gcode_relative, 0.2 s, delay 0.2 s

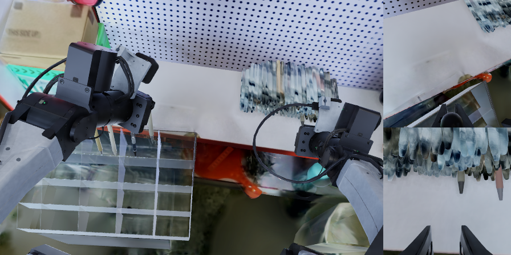R 314 -311 66, 65 -4 -76, -10 -99 -4, 25. L 319 65 188, 53 -47 -71, -53 -83 15, 8. Camera -2 1 701, 46 -4 -89, -1 -100 4

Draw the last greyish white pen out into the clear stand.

T1 G91 G1 X4.4 Y-0.8 Z-4.2 A0.0 B0.0 C0.0 S25.9
T2 G91 G1 X-0.4 Y-0.5 Z0.4 A0.1 B-0.1 C-0.2 S0.0
